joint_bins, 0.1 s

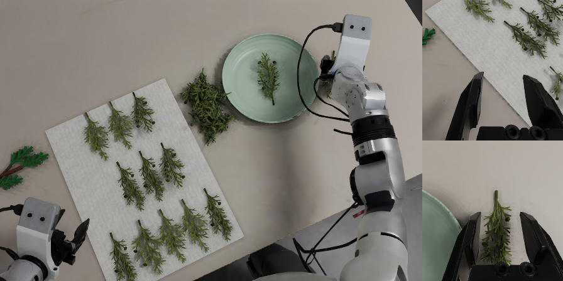R joints -48 -40 8 51 58 44 -25, 405 -344 32, 57 -35 -74, -52 -85 0, 41. L joints 6 80 4 -9 -53 33 -40, 283 230 88, 55 -49 -67, -66 -75 1, 42. Camera 89 54 926, 27 -11 -96, -36 -93 0

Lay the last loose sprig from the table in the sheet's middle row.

127 130 130 135 125 123 132 129 128 128 128 128 128 128 128 132
